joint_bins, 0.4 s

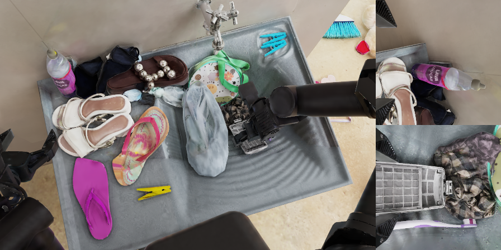R joints 87 -131 -43 -96 -138 27 -32, 336 -272 -96, -5 2 -100, 5 -100 -2, 80. L joints -2 10 16 -136 -29 73 -61, 481 322 149, 78 -24 -58, -29 -96 1, 103. Camera 152 -2 1010, 26 -7 -96, -28 -96 0

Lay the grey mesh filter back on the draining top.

123 132 128 122 127 130 124 123 128 128 128 128 128 128 128 255
